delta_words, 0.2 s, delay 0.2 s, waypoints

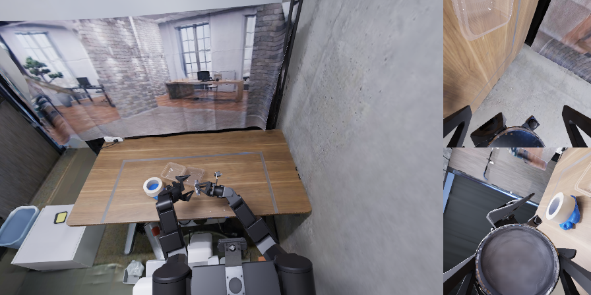R -131 945 534, -98 -4 21, 4 93 37, 85. L -187 980 574, 67 29 69, -17 -84 52, 99. Camera 1156, 0 75 66, 100 1 0

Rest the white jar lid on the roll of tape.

R left 1 up 4 away 2 tipaway 1 close 17 L left 1 up 11 away 1 tipaway 1 open 1
